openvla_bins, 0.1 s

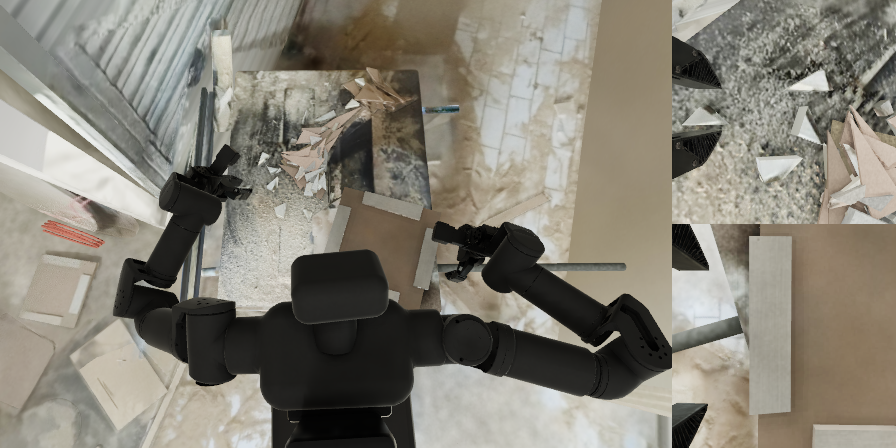R 329 90 1150, -16 25 96, 28 -92 28, 108. L -287 -113 1242, 33 -6 94, 73 65 -21, 41. Camera 1164, -1 -30 -95

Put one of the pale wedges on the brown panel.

128 128 128 128 128 128 255 128 128 128 127 128 128 0
